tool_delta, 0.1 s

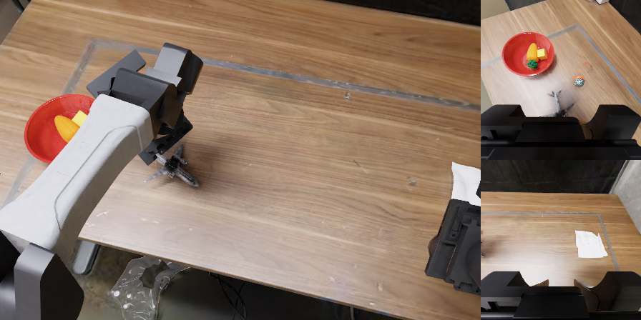R 286 543 141, 16 70 70, 98 0 -22, 52. L -140 645 363, -33 84 43, 71 -7 70, 48. Camera 751, 0 89 46, 100 0 0

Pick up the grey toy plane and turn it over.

R500500500500500500501 L487499490509499484499
